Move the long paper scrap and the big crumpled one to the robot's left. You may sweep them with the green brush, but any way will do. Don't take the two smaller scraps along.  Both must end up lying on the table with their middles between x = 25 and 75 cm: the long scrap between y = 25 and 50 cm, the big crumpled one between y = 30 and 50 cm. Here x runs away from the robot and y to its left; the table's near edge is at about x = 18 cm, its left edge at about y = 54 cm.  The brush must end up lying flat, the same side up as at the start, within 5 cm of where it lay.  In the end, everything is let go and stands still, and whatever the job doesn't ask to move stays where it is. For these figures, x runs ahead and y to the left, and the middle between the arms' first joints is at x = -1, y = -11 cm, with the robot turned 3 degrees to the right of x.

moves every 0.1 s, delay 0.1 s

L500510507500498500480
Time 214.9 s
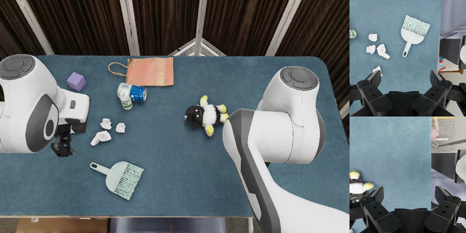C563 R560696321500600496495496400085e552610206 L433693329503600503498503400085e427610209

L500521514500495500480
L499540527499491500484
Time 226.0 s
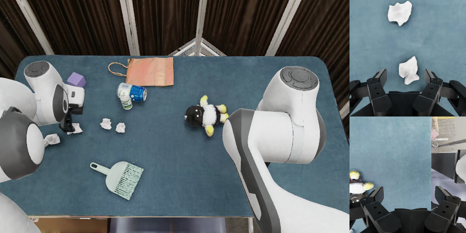C563 R560696321500600496495496400085e552610206 L408754372502600502503502400066e421614287

L496499498
L496499498
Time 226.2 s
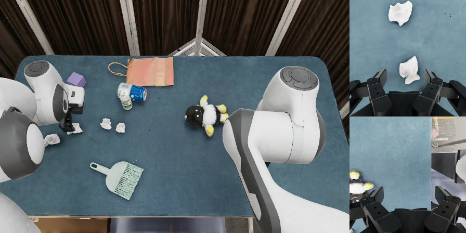C563 R560696321500600496495496400085e552610206 L408754373502600502503502400066e421614287

L496499498
L496499498
L496499498
L496499498
L496499498
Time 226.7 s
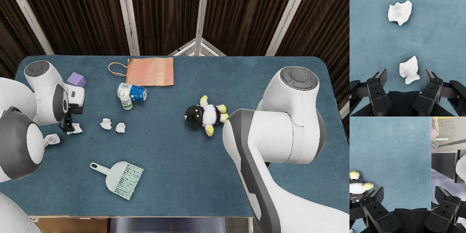C563 R560696321500600496495496400085e552610206 L408754372502600502502502400066e421614287

L497499498
hold
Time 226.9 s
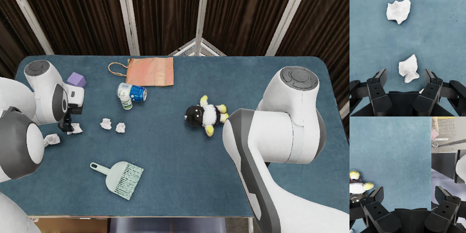C563 R560696321500600496495496400085e552610206 L407754372501600501501501400066e421614287

hold
hold
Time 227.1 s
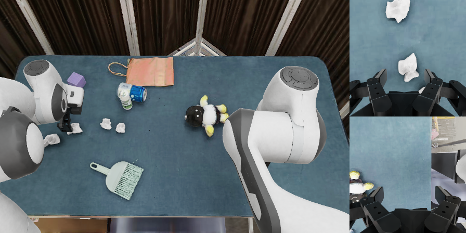C563 R560696321500600496495496400085e552610206 L407754372501600500501500400066e421614287

L502499500
L502499500
L502499500
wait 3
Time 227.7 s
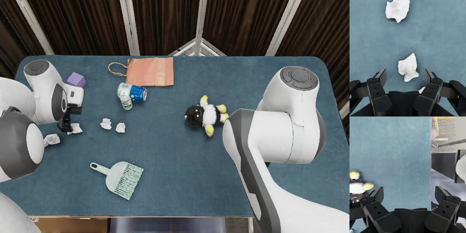C563 R560696321500600496495496400085e552610206 L407754372501600500501500400066e421614287

hold
hold
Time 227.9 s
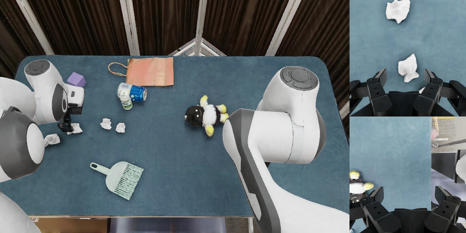C563 R560696321500600496495496400085e552610206 L407754372501600500502500400066e421614287

hold
hold
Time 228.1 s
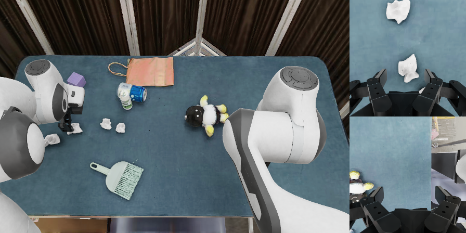C563 R560696321500600496495496400085e552610206 L407754372501600500502500400066e421614287

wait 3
L499510500
L498520500
L498532501
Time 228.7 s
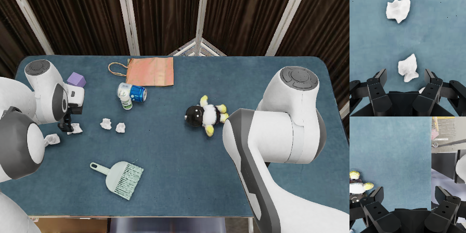C563 R560696321500600496495496400085e552610206 L407755372501600500502500400066e421614288

L498542502
L498540504
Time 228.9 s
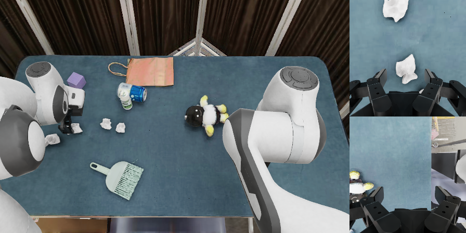C563 R560696321500600496495496400085e552610206 L407758371501600499502499400066e420615289

L499535506
L499523507502500500460
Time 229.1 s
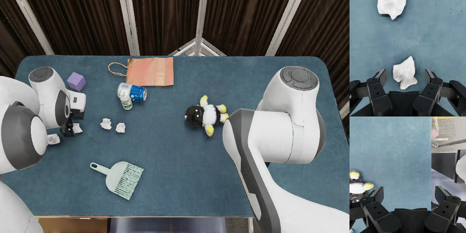C563 R560696321500600496495496400085e552610206 L407763370501600498502498400066e420618292

L499513508503500500460
L499506508503500500460
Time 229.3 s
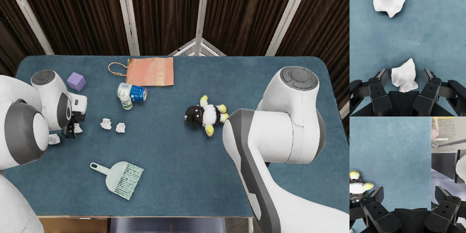C563 R560696321500600496495496400085e552610206 L407767370501600498502498400058e419620295

L499503507503500500460
L499503506503500500460
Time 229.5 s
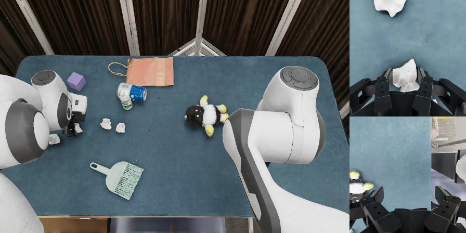C563 R560696321500600496495496400085e552610206 L407767371501600498502498400039e419620295

L499504505503500500466
L499504504502500500470
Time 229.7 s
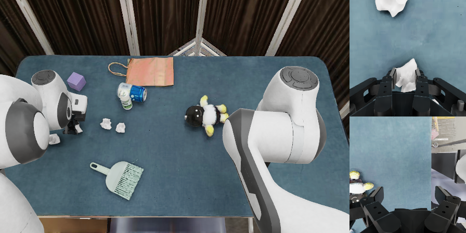C563 R560696321500600496495496400085e552610206 L407767371501600499502499400030e419620295

L499504504502500500470
L499504504502500500470
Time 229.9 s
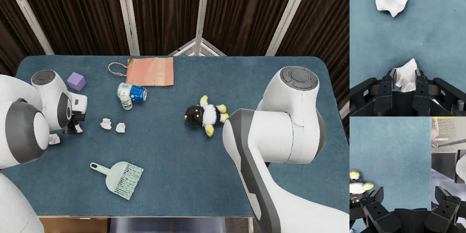C563 R560696321500600496495496400085e552610206 L407767371501600499502499400030e419620295

L499504504
L499504504
L499504503
L500504502
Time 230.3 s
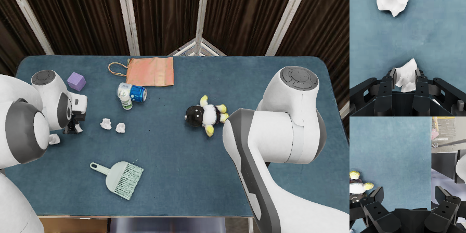C563 R560696321500600496495496400085e552610206 L407767372501600500502500400030e419620295

L500504501
L500503501
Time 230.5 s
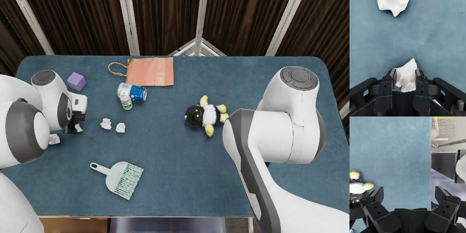C563 R560696321500600496495496400085e552610206 L407767372501600500502500400030e419620295

L500503501
L500503501
L500503501
L500503501
L500503500
L500503500
L500494500
L500485500
L490472503
L480460506
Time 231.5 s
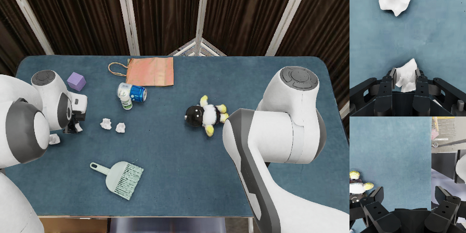C563 R560696321500600496495496400085e552610206 L406767373500600501502501400030e419620295

L458462511
L441469515
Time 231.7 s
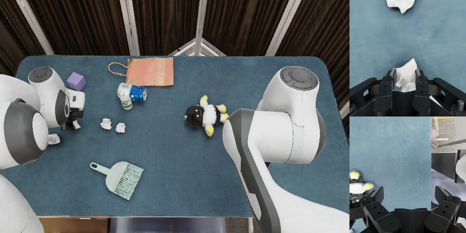C563 R560696321500600496495496400085e552610206 L402762376500600502503502400030e418619294

L429481517
L427491519498502498490
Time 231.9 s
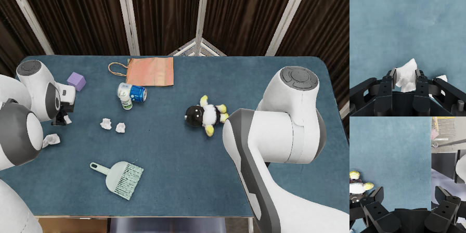C563 R560696321500600496495496400085e552610206 L391757378499600503504503400030e415619293

L441508518498502498490
L456523517498502497490
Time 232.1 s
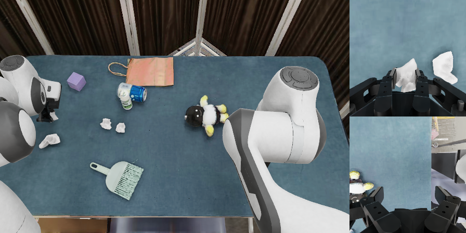C563 R560696321500600496495496400085e552610206 L382757380498600503504503400030e413620294

L478529512498502496490
L493529509498502496490
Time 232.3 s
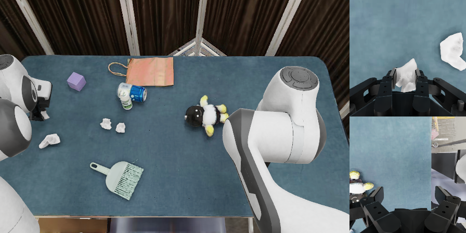C563 R560696321500600496495496400085e552610206 L374760382498600502504502400030e409624297

L501520507499502497536
L503511506500502497536
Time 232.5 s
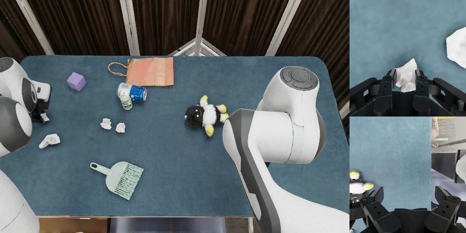C563 R560696321500600496495496400085e552610206 L373765382499600501504501400030e407627300

L503502506500502497536
L503496505501502498527
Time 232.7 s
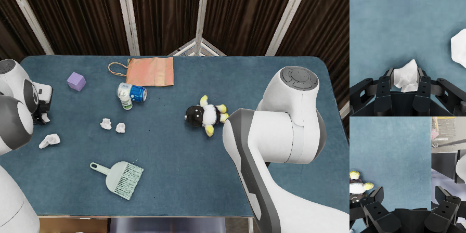C563 R560696321500600496495496400085e552610206 L373768383499600500504500400043e407629302

L504495504501502498519
L504495503501502497510
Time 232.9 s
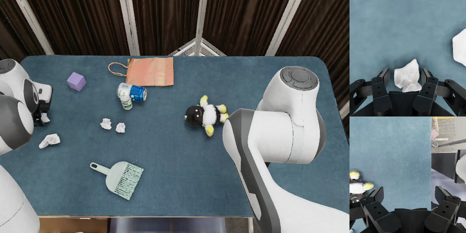C563 R560696321500600496495496400085e552610206 L372768383499600500504500400064e407629302

L504495503500502497500
L504495503500502497500
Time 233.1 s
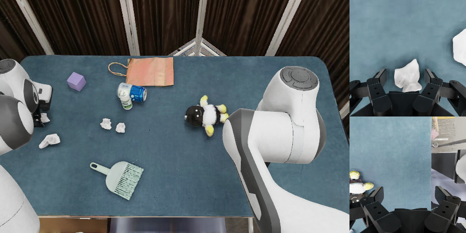C563 R560696321500600496495496400085e552610206 L372768383499600500504500400066e407629302

L504496502500502498500
L505496502500502497500
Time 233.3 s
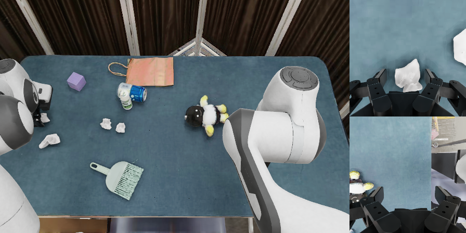C563 R560696321500600496495496400085e552610206 L372768383499600500504500400066e407629302

L505496501500502497500
L505495502500502497500
L505495502500502497500
L505495502500502497500
L505495502500502497500
L505495501500502497500
L504496501
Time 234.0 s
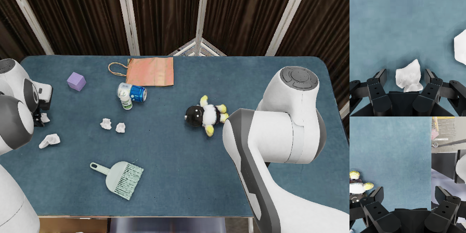C563 R560696321500600496495496400085e552610206 L373768384499600501503501400066e407630302

L503496499
L502497498
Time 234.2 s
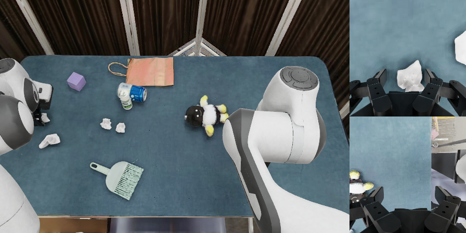C563 R560696321500600496495496400085e552610206 L373768384500600501503501400066e407630302

L502497498
L502497498
L502497498
L502497498
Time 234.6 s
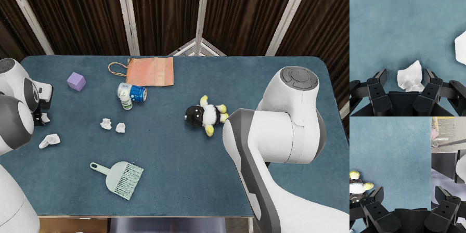C563 R560696321500600496495496400085e552610206 L373768384500600501503501400066e407630302

L501497498
L500497498
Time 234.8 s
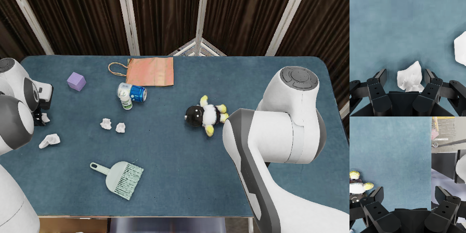C563 R560696321500600496495496400085e552610206 L374767384501600501502501400066e407630302

L500497498
L500497498
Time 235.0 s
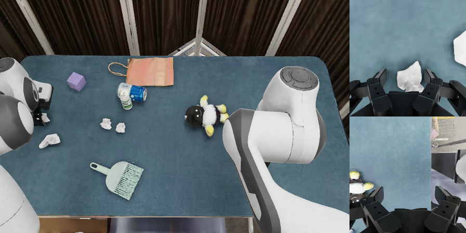C563 R560696321500600496495496400085e552610206 L373767384501600500502500400066e407630302

L500498499
L501498499
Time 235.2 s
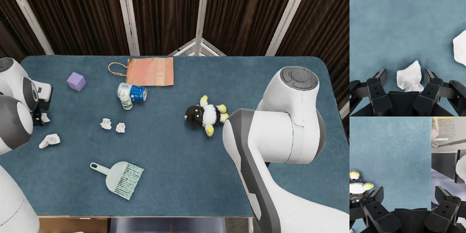C563 R560696321500600496495496400085e552610206 L373767384501600500502500400066e406629302

L501498499
L501498499
L501485499
L500473499
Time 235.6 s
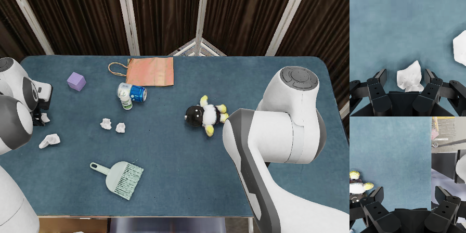C563 R560696321500600496495496400085e552610206 L373767384501600500502500400066e406629301

L500452496500500501519
L500436494501500501519
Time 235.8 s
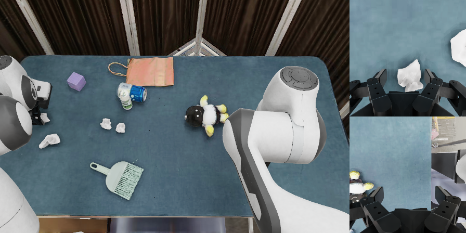C563 R560696321500600496495496400085e552610206 L373764384502600500502500400067e407628300

L501429486501500501516
L501429477500500501507
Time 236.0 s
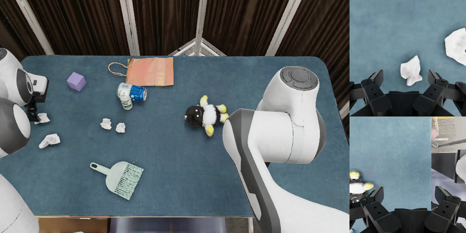C563 R560696321500600496495496400085e552610206 L373752385502600501502501400085e409622295

L502444473
L501458473
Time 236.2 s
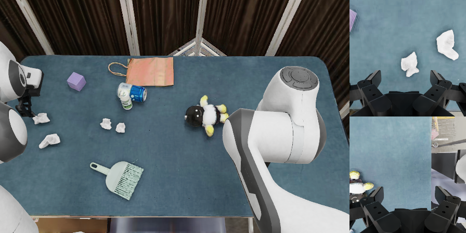C563 R560696321500600496495496400085e552610206 L373741383502600501502501400085e411617289

L501479479
L500493485
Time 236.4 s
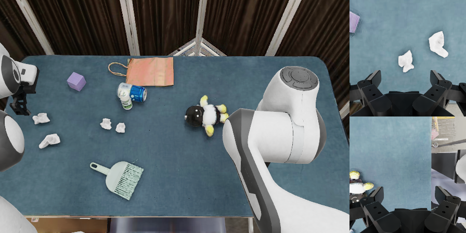C563 R560696321500600496495496400085e552610206 L373736381502600501502501400085e412615286

L500502489
L499505492
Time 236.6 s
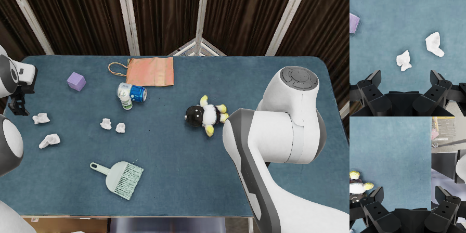C563 R560696321500600496495496400085e552610206 L374734379502600501502501400085e413613284

L498505494
L498504495
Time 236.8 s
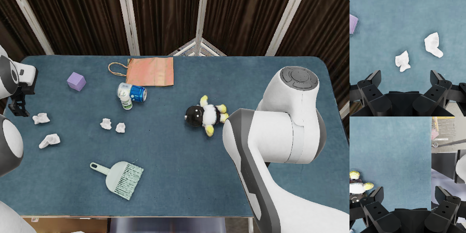C563 R560696321500600496495496400085e552610206 L374735379502600501502500400085e413613284

L498503496
L498503496
L497503496
L497503496
L497503496
L497503496
L497503496
L498502497
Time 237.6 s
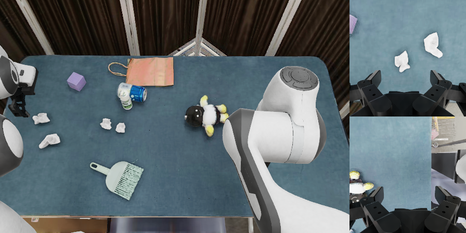C563 R560696321500600496495496400085e552610206 L374735378502600500502500400085e413613284

L498501498
hold
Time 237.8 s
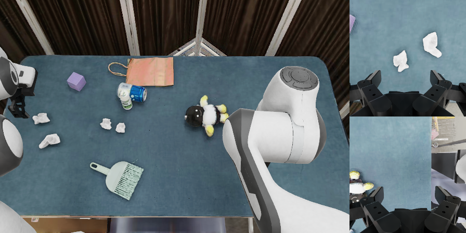C563 R560696321500600496495496400085e552610206 L374735378502600500503500400085e413613284

hold
hold
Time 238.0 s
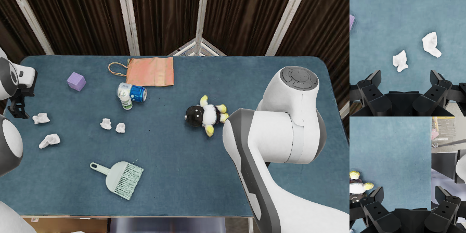C563 R560696321500600496495496400085e552610206 L373736377502600500503500400085e413613284

hold
hold
hold
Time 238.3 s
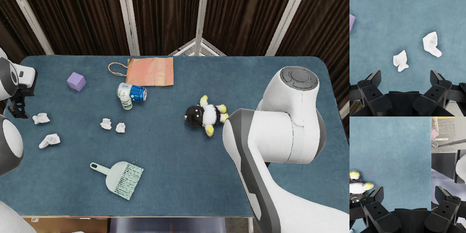C563 R560696321500600496495496400085e552610206 L373736378502600500502500400085e413613284

hold
hold
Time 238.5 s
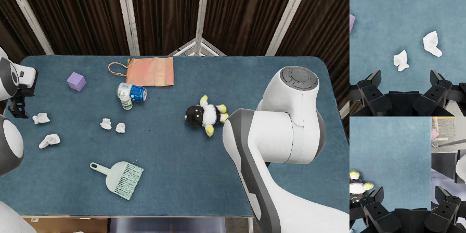C563 R560696321500600496495496400085e552610206 L373735378501600500502500400085e413613283

hold
hold
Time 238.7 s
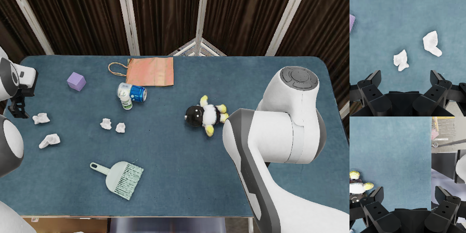C563 R560696321500600496495496400085e552610206 L373735378501600500502500400085e413613283

hold
hold
